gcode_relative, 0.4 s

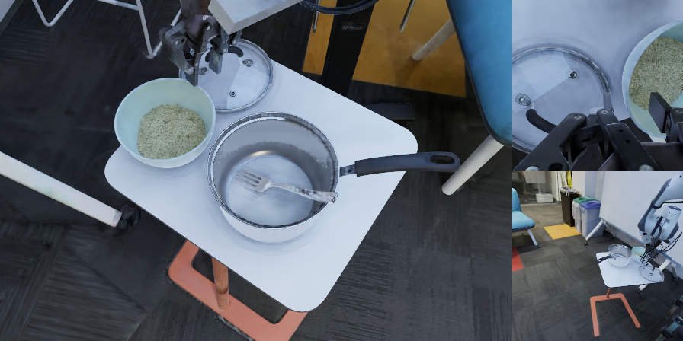R 480 -322 110, 14 -16 -98, 66 -72 21, 37. Camera 886 -256 571, -46 1 -89, 3 100 0

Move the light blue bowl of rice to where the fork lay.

G91 G1 X-0.4 Y-0.9 Z-0.3 A0.0 B0.0 C0.0 S38.0
